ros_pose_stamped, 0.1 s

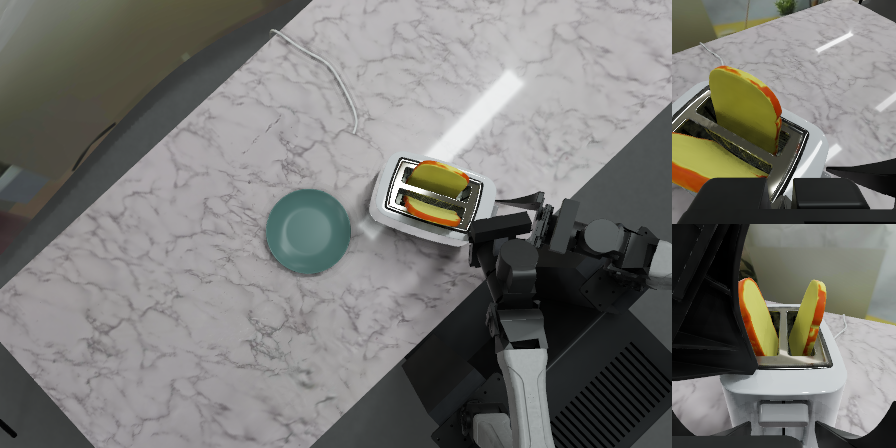R 282 -77 135, 86 46 -20, 47 -88 0, 60. L 301 -27 181, 66 -44 -61, -55 -83 0, 0. Camera 433 193 1320, 5 -3 -100, -70 -72 -1
right_pose: {position: {x: 0.2822, y: -0.0770, z: 0.1346}, orientation: {x: -0.752, y: -0.191, z: -0.612, w: 0.154}}
right_gripper: {position: 0.0598}
left_pose: {position: {x: 0.3006, y: -0.0268, z: 0.1805}, orientation: {x: 0.859, y: -0.258, z: 0.423, w: 0.129}}
left_gripper: {position: 0.0000}

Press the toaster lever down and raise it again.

right_pose: {position: {x: 0.2842, y: -0.0765, z: 0.1386}, orientation: {x: -0.748, y: -0.187, z: -0.618, w: 0.154}}
right_gripper: {position: 0.0594}
left_pose: {position: {x: 0.2986, y: -0.0249, z: 0.1736}, orientation: {x: 0.865, y: -0.260, z: 0.412, w: 0.123}}
